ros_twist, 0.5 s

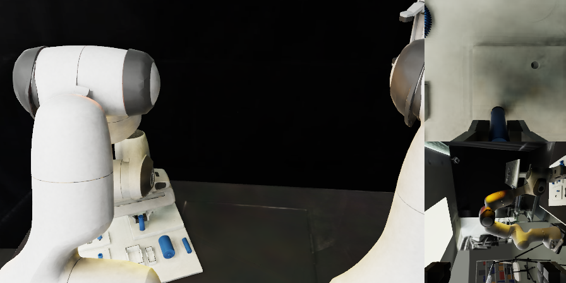R 401 -310 615, -40 91 -10, 4 -10 -99, 78. L 470 267 61, -1 0 -100, 38 -93 0, 15. Camera -387 31 880, 84 3 -54, 4 -100 0

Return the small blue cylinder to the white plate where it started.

right_twist: {linear: {x: 0.000, y: 0.000, z: 0.000}, angular: {x: 0.00, y: 0.00, z: 0.00}}
right_gripper: {position: 0.078}
left_twist: {linear: {x: 0.001, y: 0.000, z: -0.015}, angular: {x: 0.00, y: 0.00, z: 0.00}}
left_gripper: {position: 0.000}
